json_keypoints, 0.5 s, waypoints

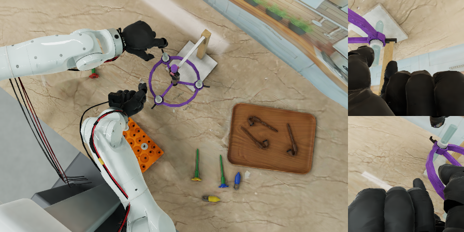R 469 91 124, 100 4 -5, 6 -25 97, 30, tips -30 -114 188, -12 -157 200, -24 -119 109, -11 -114 98, 0 -120 88. L 579 117 158, -1 -43 -90, 100 -4 1, 26, tips -41 134 200, -32 162 194, -32 128 106, -16 126 95, -5 130 83. Camera 352 -123 1292, 9 6 -99, 61 -79 0
{"right": {"points": [349.1, 85.7, 129.4, 467.4, 96.9, 99.5, 470.2, 84.5, 148.1], "thumb": [-30.4, -114.2, 187.6], "index": [-11.6, -157.0, 200.4], "middle": [-24.1, -119.1, 108.5], "ring": [-11.2, -113.6, 98.4], "little": [0.0, -120.3, 88.3]}, "left": {"points": [580.2, 169.4, 266.3, 601.8, 116.5, 158.3, 556.1, 118.1, 158.1], "thumb": [-41.5, 134.4, 200.3], "index": [-32.3, 161.9, 193.8], "middle": [-32.1, 128.1, 105.6], "ring": [-15.8, 126.0, 95.0], "little": [-5.2, 130.3, 83.1]}}

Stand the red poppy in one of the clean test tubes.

{"right": {"points": [329.4, 21.3, 207.4, 445.9, 52.8, 184.9, 449.0, 32.4, 232.6], "index": [-11.5, -156.7, 200.3]}, "left": {"points": [536.4, 216.7, 255.5, 552.0, 170.2, 143.4, 506.0, 183.5, 141.7], "index": [-32.2, 161.7, 193.7]}}
